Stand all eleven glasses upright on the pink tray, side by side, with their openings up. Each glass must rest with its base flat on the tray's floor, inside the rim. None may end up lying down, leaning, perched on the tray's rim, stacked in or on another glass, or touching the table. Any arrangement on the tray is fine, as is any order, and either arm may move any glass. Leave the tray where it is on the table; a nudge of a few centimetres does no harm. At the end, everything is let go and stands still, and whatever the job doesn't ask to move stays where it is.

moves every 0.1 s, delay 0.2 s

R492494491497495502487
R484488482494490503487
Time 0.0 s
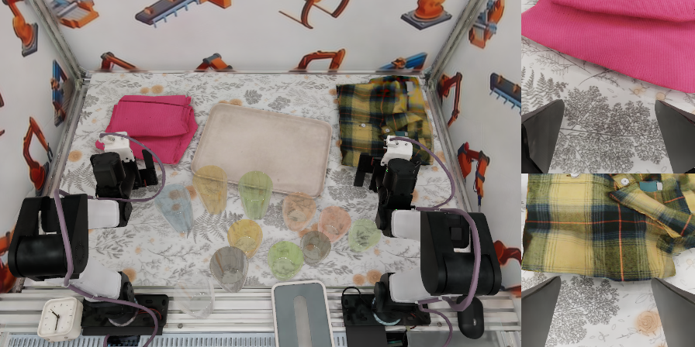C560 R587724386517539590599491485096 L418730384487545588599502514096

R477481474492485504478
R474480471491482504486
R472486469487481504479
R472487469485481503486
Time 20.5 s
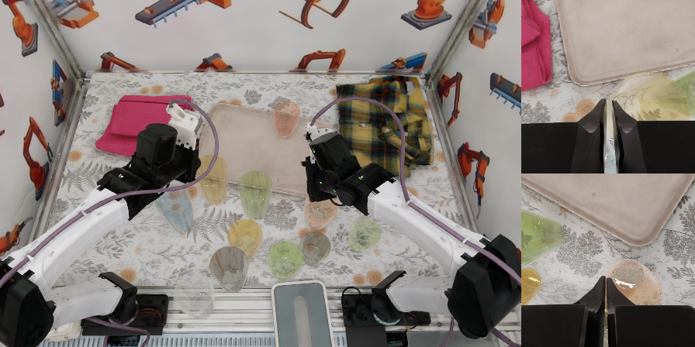C560 R534708362475579556595508531000 L467696369534557575592498461006

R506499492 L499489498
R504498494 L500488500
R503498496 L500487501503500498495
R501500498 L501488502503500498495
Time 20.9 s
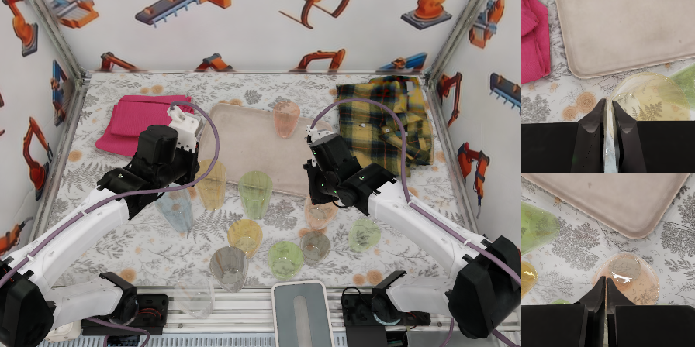C560 R535709360476580554595507531000 L466697367533559573592498461006

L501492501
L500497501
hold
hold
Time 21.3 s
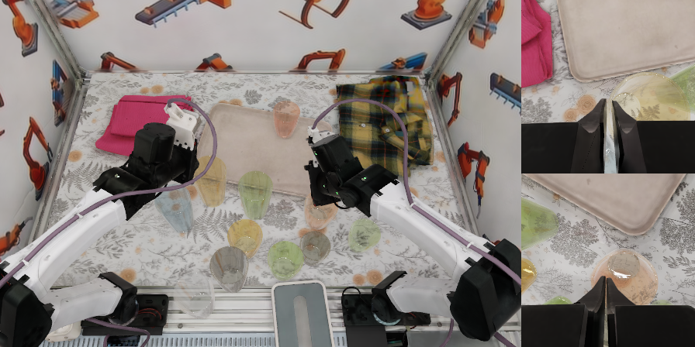C560 R536708360476581554595507531000 L466694368534557575592498461006

hold
R496500497502500495530
R492500493504500490530
R489500490505501485522
R490500492506504482500
R499507500505507485500
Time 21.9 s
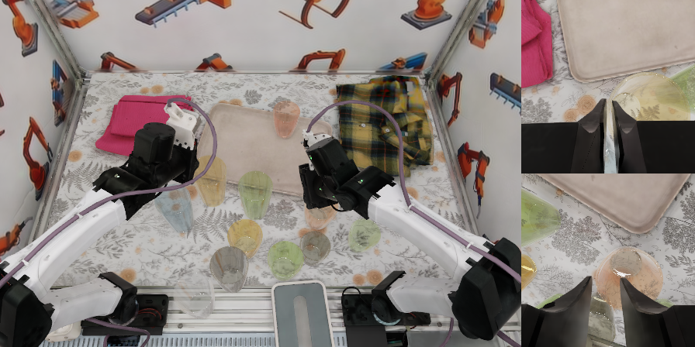C560 R533708357477581554594503535030 L466694368534557575592498461006

R506515503503508489500
R511525505502508493500
R509534504502507495500
R507539503501506495500
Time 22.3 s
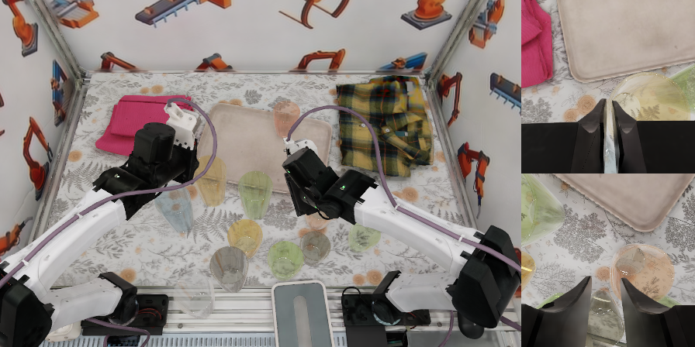C560 R529708355484581557593492537030 L466694368534557575592498461006

R504534505502505497500
R501521508503505499496
R500513508503505499500
R500509507503504499500
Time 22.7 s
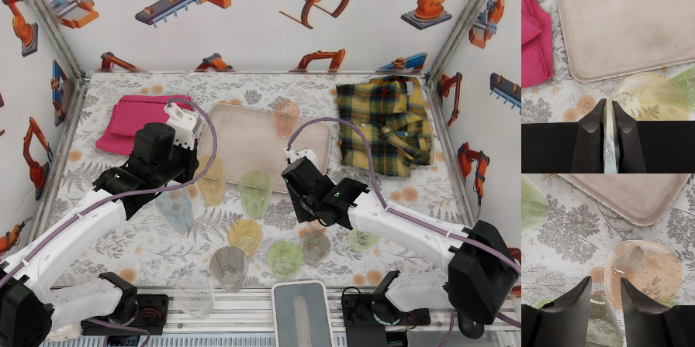C560 R531717354488582556593489535030 L466694368534557575592498461006

R502510505502504498500
R503509504502504498500
R504510503502504498500
R504508502501504498494
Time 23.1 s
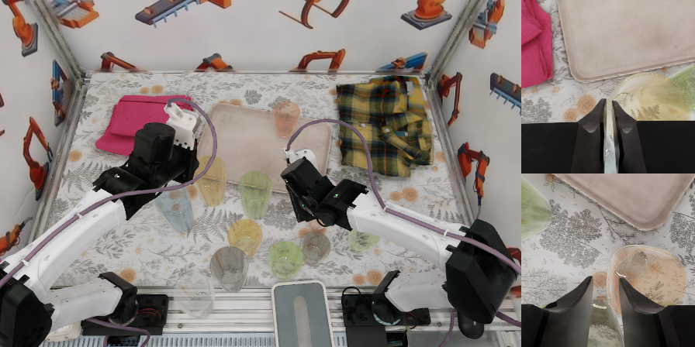C560 R530718355487581557593490535027 L466694368534557575592498461006

R503505502501503498494
R501501502501502499476
R500499501501501500479
R500499500500500500492
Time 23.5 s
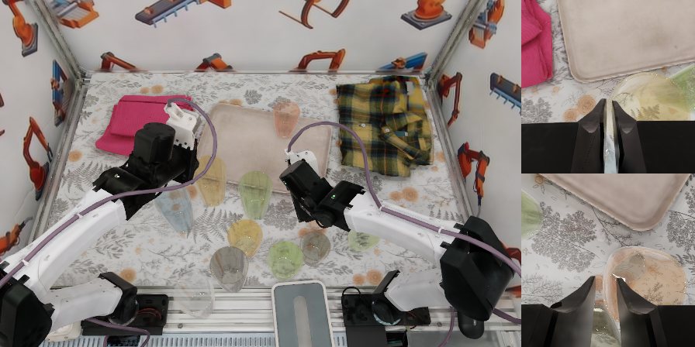C560 R531720356491581558594488531015 L466694368534557575592498461006

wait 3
R500493499
R500487499
R500471499
R499455500
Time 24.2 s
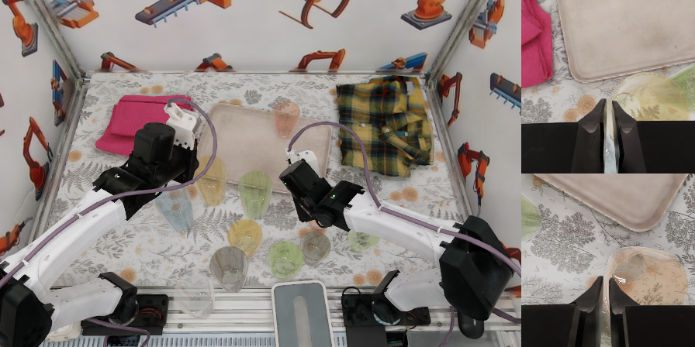C560 R532720356492580559594488530005 L466694368534557575592498461006

R498457501
R501470499
R505486494
R505491494
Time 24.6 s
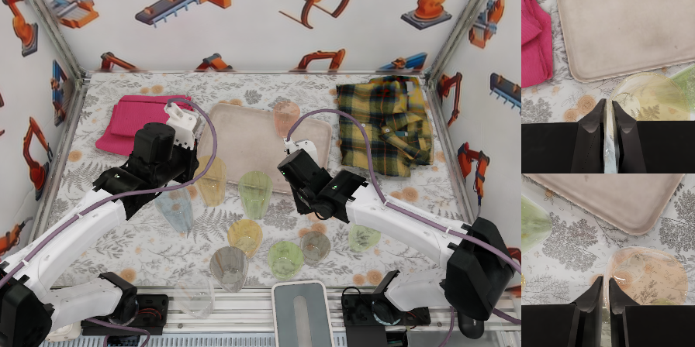C560 R530712358491580559595488530005 L466694368534557575592498461006

R503489497
R501488498
R500488499
R499490500
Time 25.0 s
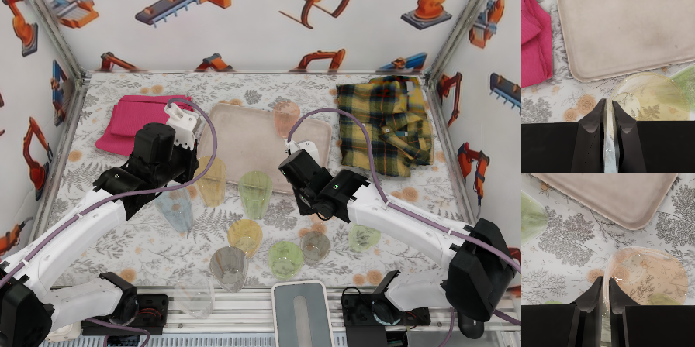C560 R532712356493581558594487530005 L466694367534557575592498461006

R499494500
hold
hold
hold
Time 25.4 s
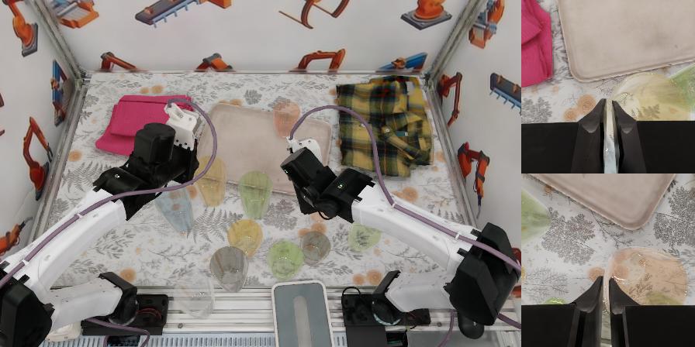C560 R532709356492581559594488530005 L466694367534557575592498461006

hold
R499500514500498500496 L506499513500499500495
R500500527500497500496 L512500526
R500501537500495500496 L517499539501498500495
R498506542499494501496 L521492547503497498495
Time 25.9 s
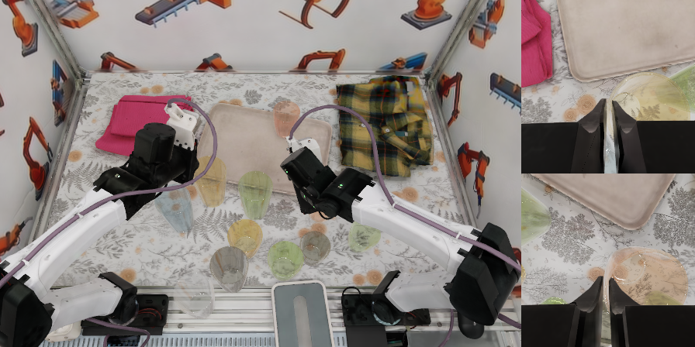C560 R532708357492580559594487531005 L467695368533558574592498461006

R494508542499491501496 L522484551505497497495
R492506544499490502496 L521482552506496497495
R491505545500489503496 L520484553505496497495
R491504545500489503496 L517488552504495497495
